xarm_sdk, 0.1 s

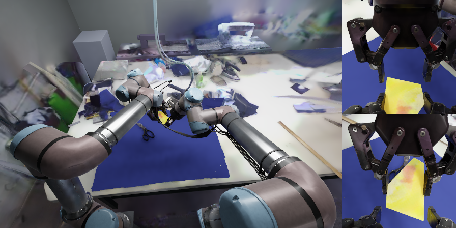R 474 -6 267, 27 38 -88, 82 -58 0, 75. L 499 28 272, -31 -42 -85, -80 60 -1, 62. Camera -103 14 969, 67 -4 -74, -8 -100 -2
right.set_servo_cartesian([474.4, -5.9, 267.4, 179.8, -27.9, 54.7])
right.set_gripper_position(724)
left.set_servo_cartesian([499.5, 27.6, 271.8, -179.5, -31.3, -127.0])
left.set_gripper_position(605)

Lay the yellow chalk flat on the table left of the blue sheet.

right.set_servo_cartesian([465.9, -19.3, 280.3, 179.8, -27.9, 54.6])
right.set_gripper_position(725)
left.set_servo_cartesian([499.6, 27.6, 271.9, -179.5, -31.3, -127.0])
left.set_gripper_position(218)
